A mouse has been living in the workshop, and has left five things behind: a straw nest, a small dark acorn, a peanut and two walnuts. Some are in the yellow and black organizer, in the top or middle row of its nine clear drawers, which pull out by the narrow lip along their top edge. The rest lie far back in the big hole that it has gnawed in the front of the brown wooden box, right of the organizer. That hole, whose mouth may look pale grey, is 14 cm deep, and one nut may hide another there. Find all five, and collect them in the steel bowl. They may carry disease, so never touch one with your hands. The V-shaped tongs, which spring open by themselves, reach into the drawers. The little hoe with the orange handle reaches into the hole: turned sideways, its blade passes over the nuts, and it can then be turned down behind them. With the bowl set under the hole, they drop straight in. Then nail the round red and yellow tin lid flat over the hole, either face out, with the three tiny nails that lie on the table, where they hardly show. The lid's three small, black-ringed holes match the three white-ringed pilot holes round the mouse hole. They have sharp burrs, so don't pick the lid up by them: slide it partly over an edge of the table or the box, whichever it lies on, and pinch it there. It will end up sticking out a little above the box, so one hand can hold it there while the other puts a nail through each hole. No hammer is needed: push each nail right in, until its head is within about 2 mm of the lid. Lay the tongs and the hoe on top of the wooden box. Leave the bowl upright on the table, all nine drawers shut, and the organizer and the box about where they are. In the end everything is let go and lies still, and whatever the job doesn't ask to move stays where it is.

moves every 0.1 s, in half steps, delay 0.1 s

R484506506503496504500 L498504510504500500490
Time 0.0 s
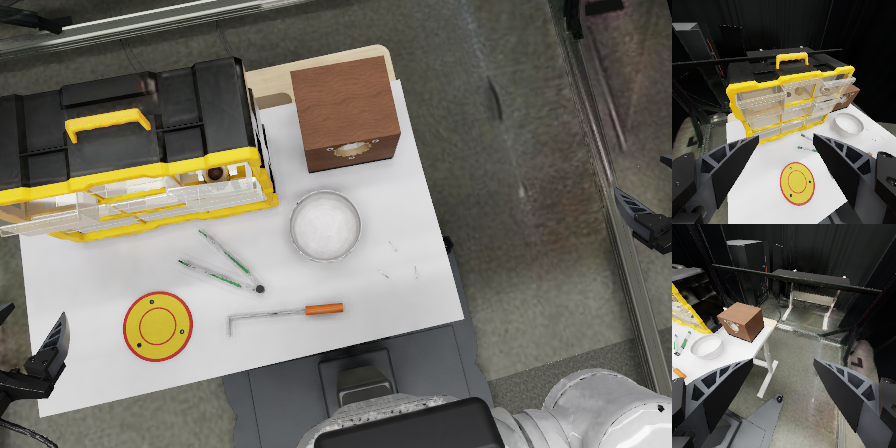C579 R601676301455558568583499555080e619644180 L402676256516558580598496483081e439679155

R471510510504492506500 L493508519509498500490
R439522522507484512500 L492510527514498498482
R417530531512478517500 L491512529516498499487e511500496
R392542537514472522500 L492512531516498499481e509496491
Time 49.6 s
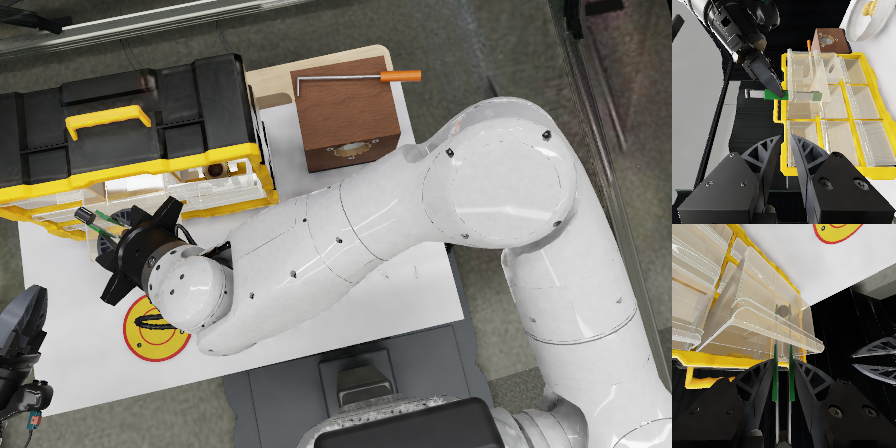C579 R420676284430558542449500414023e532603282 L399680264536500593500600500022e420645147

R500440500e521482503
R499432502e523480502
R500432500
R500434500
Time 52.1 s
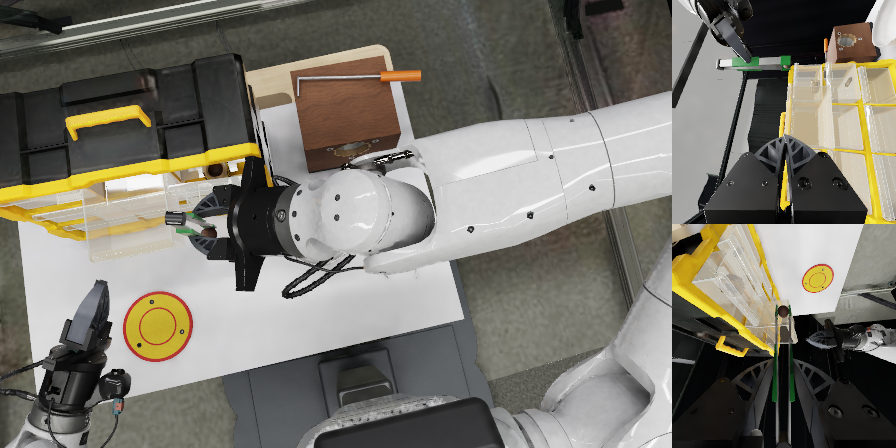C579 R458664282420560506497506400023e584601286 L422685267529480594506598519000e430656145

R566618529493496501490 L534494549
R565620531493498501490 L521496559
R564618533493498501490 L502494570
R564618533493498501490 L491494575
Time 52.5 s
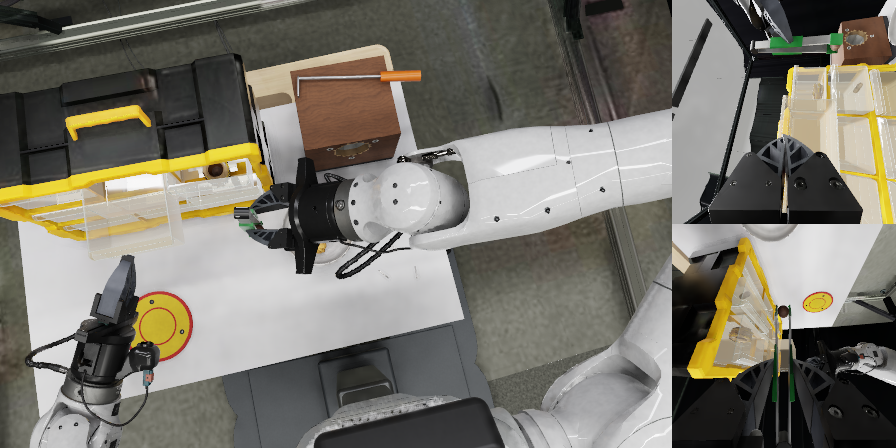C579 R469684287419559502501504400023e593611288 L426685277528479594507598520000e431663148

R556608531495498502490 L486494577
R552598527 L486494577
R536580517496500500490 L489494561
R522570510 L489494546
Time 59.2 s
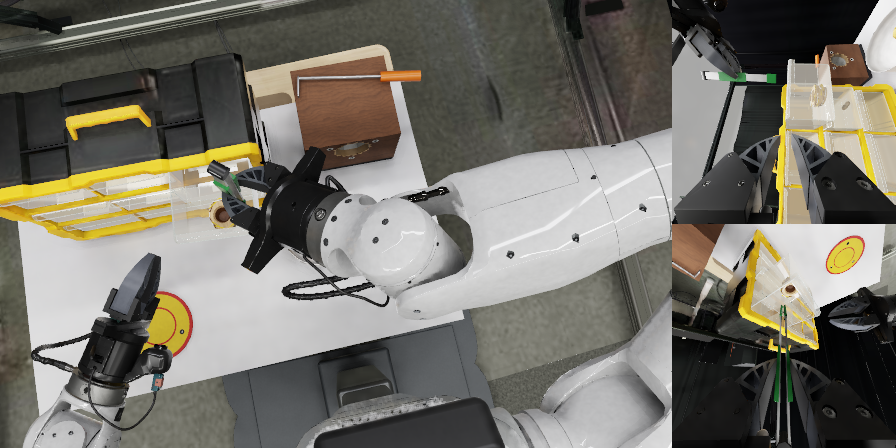C579 R464653291428557540451499413017e585591280 L434683275536495593503600505023e430654144

R461504493501510498490 L465500499493504506500
R483500499 L483500499e502506501
R494502499 L494500499e510510498
hold
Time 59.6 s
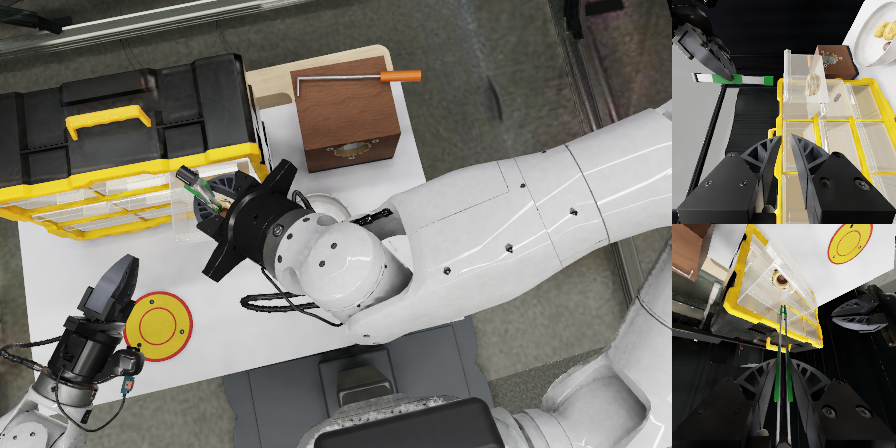C579 R458653290431558545445500416017e573589282 L428683275538500592501600500022e427652145

hold
hold
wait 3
R493510506500508500523
R485520513500514500523
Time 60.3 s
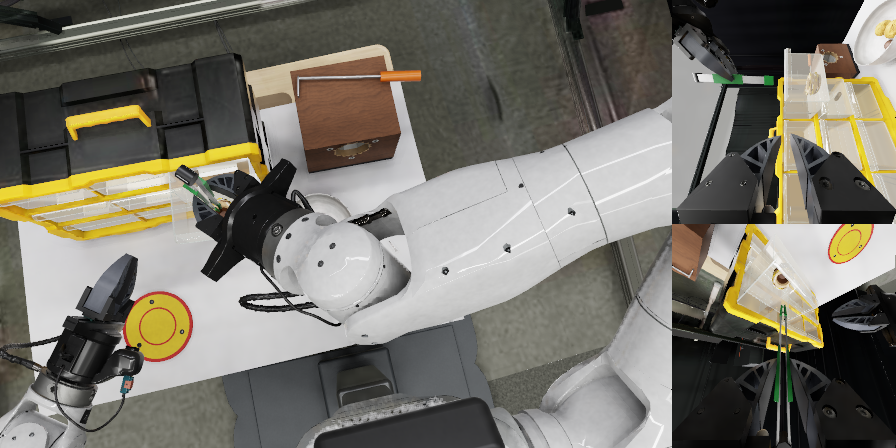C579 R457654291432557546444500417020e572589282 L428683275538500592500600500022e428652144

R485544508500510500517
R490562506500508500500
R499574502
R500574500
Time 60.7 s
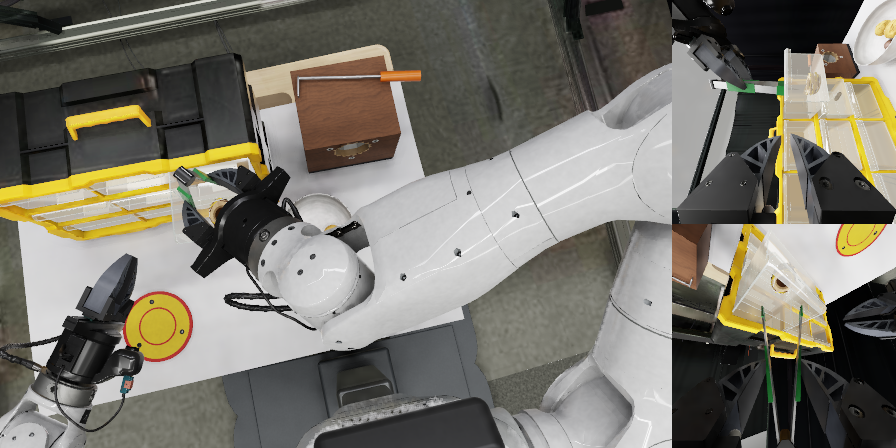C579 R454662292435556551438499422041e563591284 L428683275538500592500600500022e428652144

R507568499
R508558497498500495500
R508546497
R510544498498500495500
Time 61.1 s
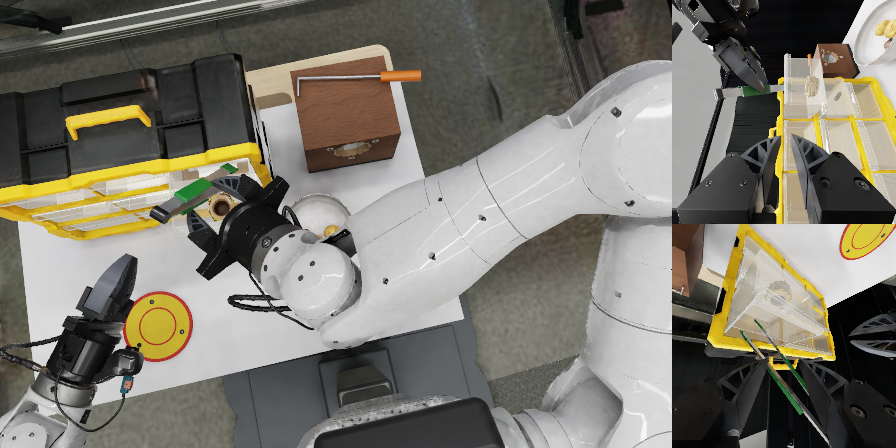C579 R454672293435556552438500422043e558596286 L428683275538500592500600500022e428652144

R506534496498500495507
R501522498
R500512500
R502506501
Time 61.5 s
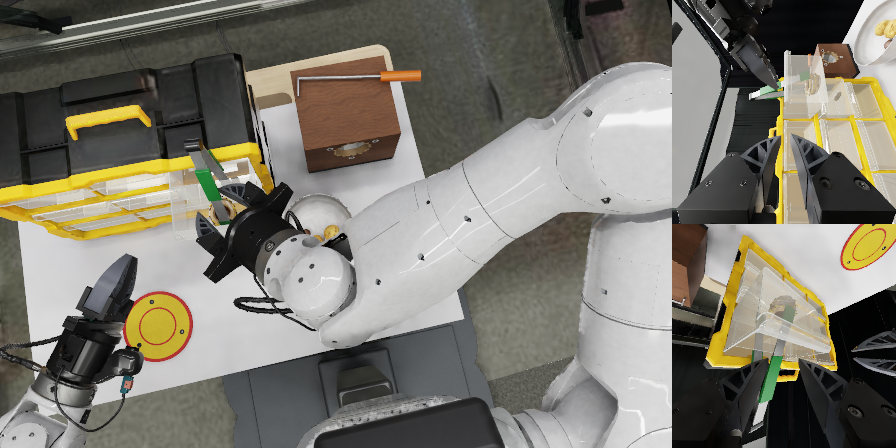C579 R455677292436557551438500422040e556597287 L428683275538500592500600500022e428652144

R500500500500500500490
hold
R500500500500500500464
R500500500500500500469
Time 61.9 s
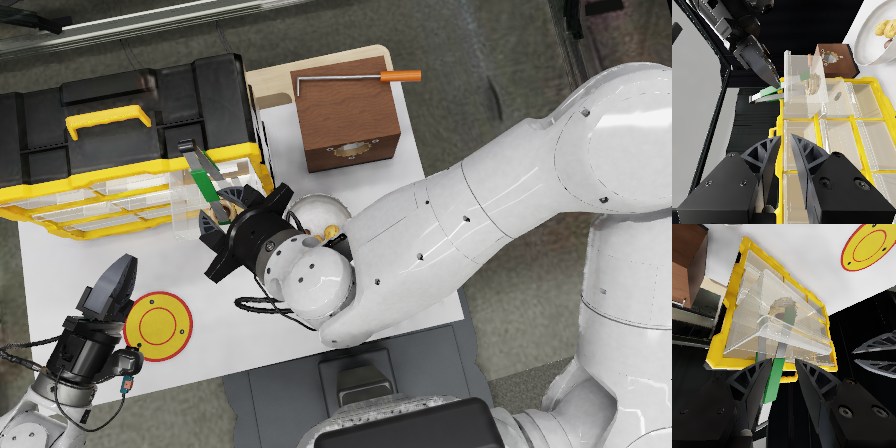C579 R455678292436557551438500422024e556598287 L428683275538500592500600500022e428652144

R500500500500500500483
hold
hold
hold
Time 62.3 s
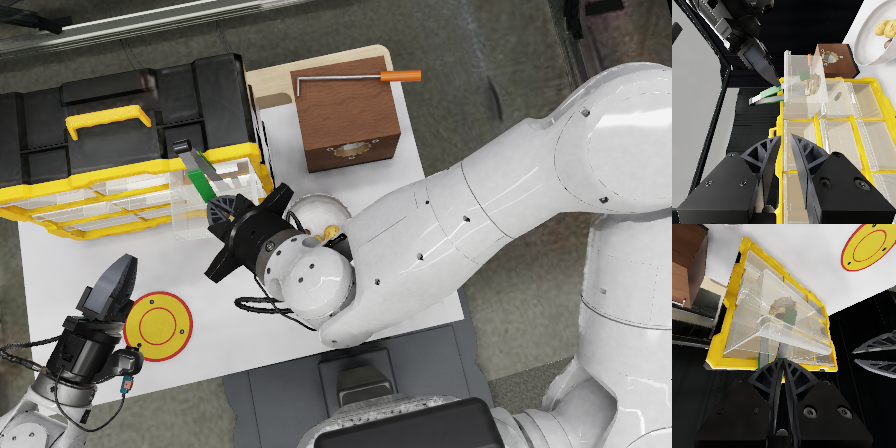C579 R455678292436557551438500422000e556597287 L428683275538500592500600500022e428652144

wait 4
R500488500
R500476500
R501452503
R502438501
R500428500
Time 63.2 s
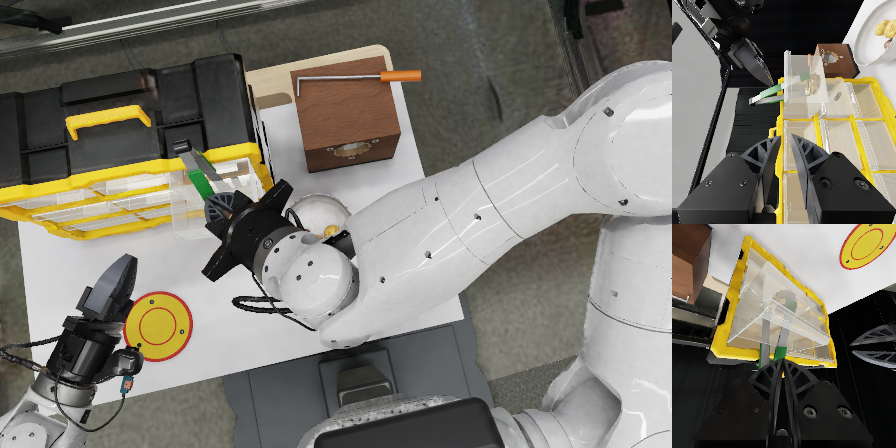C579 R455672292437558551438500422000e559595286 L428683275538500592500600500022e428652144

R498430499
R497434501
R499436502
R499450502
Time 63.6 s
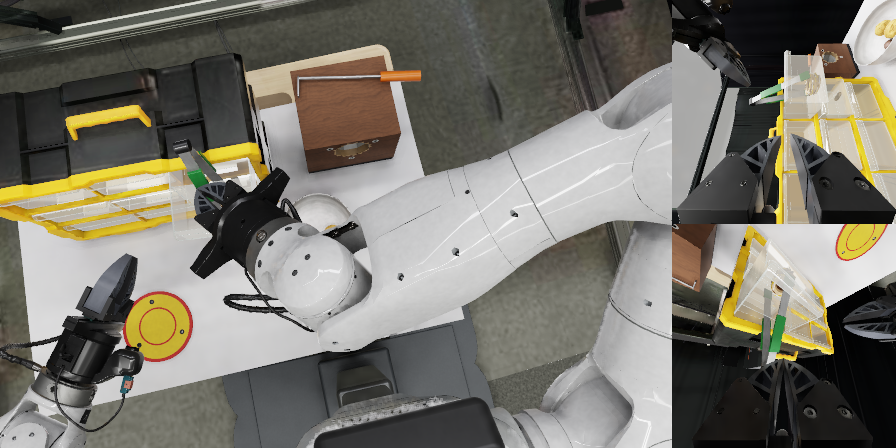C579 R455659292437558551438500422000e564590284 L428683275538500592500600500022e428652144

R498464504
R499482502
R499490502
hold
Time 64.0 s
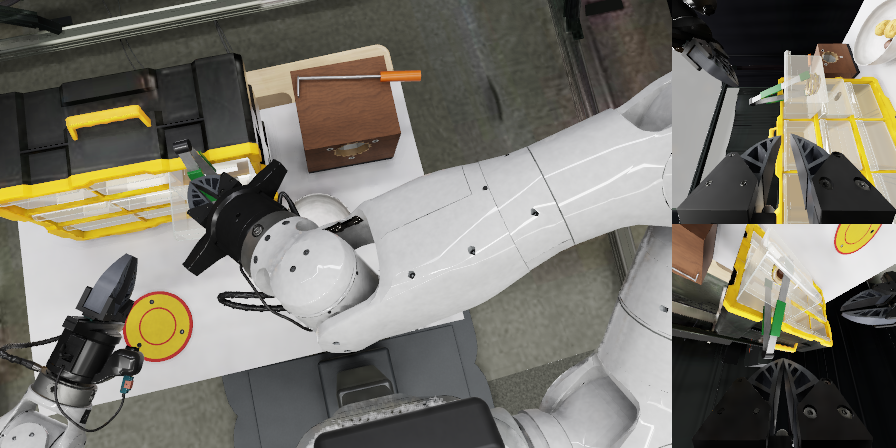C579 R455654292436558551438500422000e566588282 L428683275538500592500600500022e428652144

hold
hold
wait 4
R504502502496492498514
R509504504492484498508
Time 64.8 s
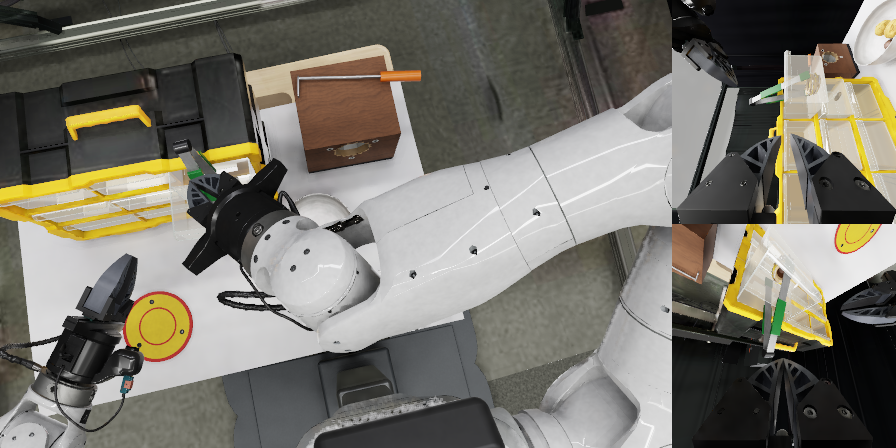C579 R455653292435558550439500421002e568589282 L428683275538500592500600500022e428652144

R517506515488474497515
R521510517485466495509
R524510525482466496519
R524512525481466493514
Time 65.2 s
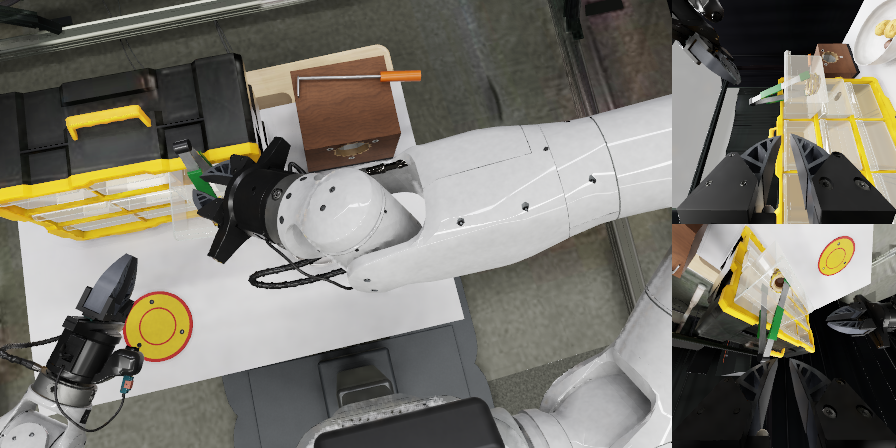C579 R458654293427564524463493408023e580594284 L428683275538500592500600500022e428652144

R521514525481466493520
R515514525481466493514
R505526531481466493512
R498534537483466494506
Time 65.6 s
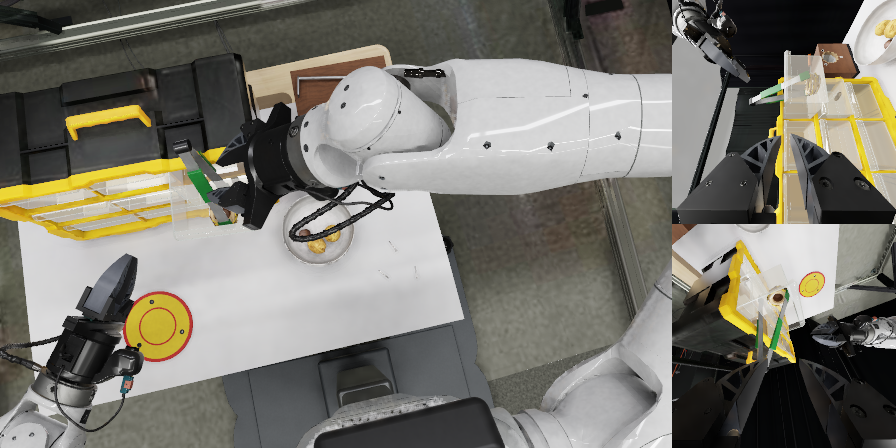C579 R460657296428569498486483403044e585600286 L428683275538500592500600500022e428652144

R490544535485470495506
R482544533485474495500
R484538525489480495500
R486530520494486495500
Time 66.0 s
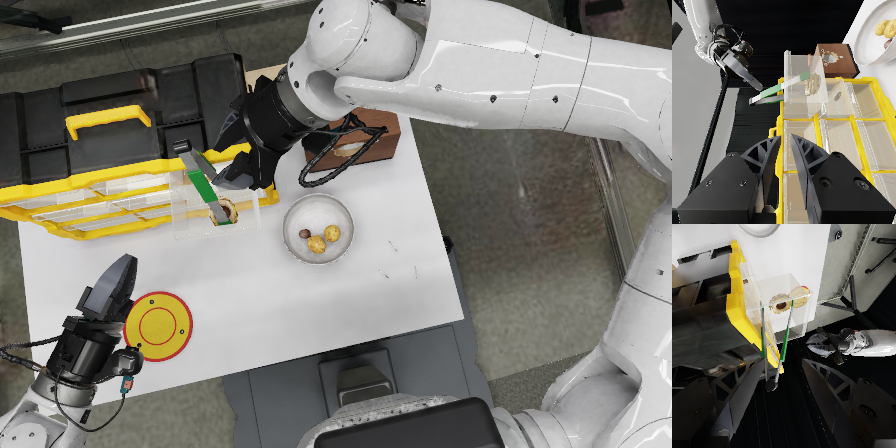C579 R458664303434570473508471405050e576606291 L428683275538500592500600500022e428652144

R492516507496492498500
R496510503
R498506499
R499506497
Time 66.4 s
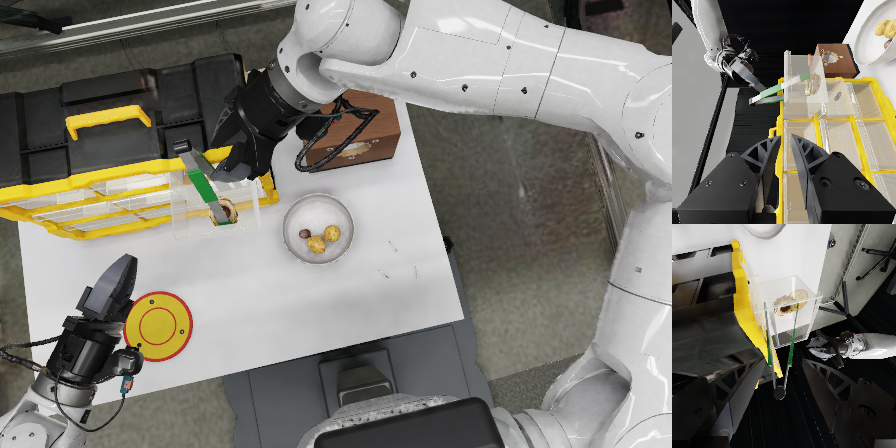C579 R457666304435570470511470405050e572607292 L428683275538500592500600500022e428652144

R499506497
R499506497
R499506497
R499506497
R499506497
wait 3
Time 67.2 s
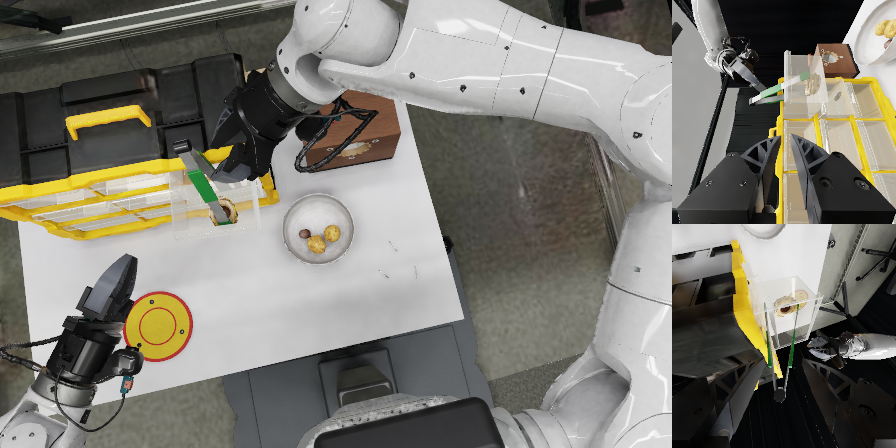C579 R457667304435570470511470405050e571608292 L428683275538500592500600500022e428652144

hold
R495508497
R486514496
R481520493
R478520494
R478518494
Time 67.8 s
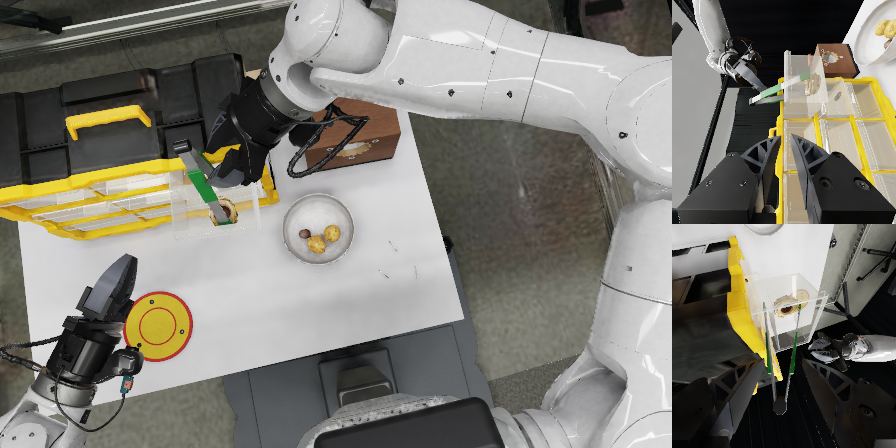C579 R454670303435570470511470405050e569609293 L428683275538500592500600500022e428652144

R480516495
R485514495
R487512494
R492504498
